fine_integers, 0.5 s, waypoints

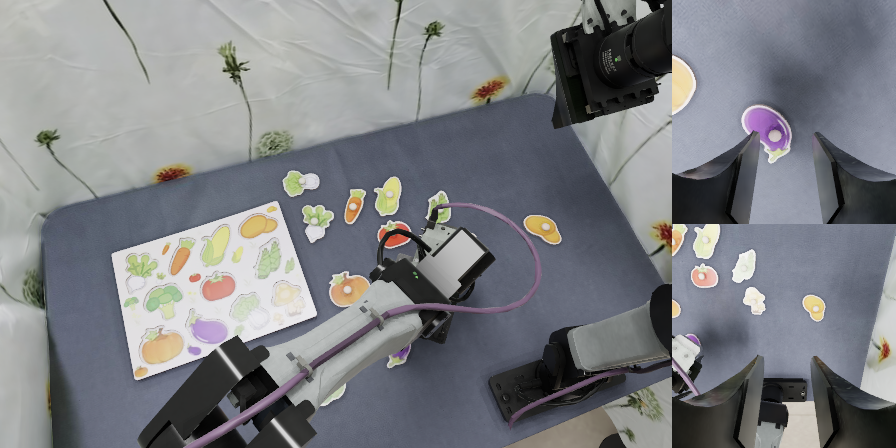R 271 -292 317, 47 0 -89, 0 -100 0, 39. L 146 -71 61, 26 -28 -92, -63 -78 6, 43. Camera -13 106 822, 41 -13 -90, -31 -95 0
27072,-29189,31710,-30499,15,-7523,3884,14626,-7118,6091,27526,-9509,5132,4327

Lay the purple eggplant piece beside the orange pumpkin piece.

27087,-29171,31713,-30489,8,-7529,3912,13524,-4578,2507,29521,-7890,4140,4372
